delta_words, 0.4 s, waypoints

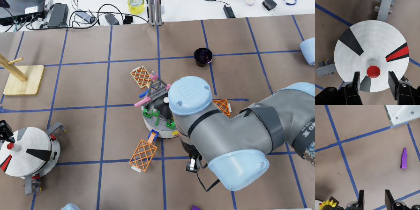R 94 615 111, 16 97 -17, -29 -12 -95, 34. L -518 621 160, 0 100 0, -84 0 -55, 46. Camera 803, -4 91 42, 100 4 0

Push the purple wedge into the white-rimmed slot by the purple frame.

R left 25 down 107 near 130 tipnear 5 cw 6 tipright 32 open 1 L right 0 close 1
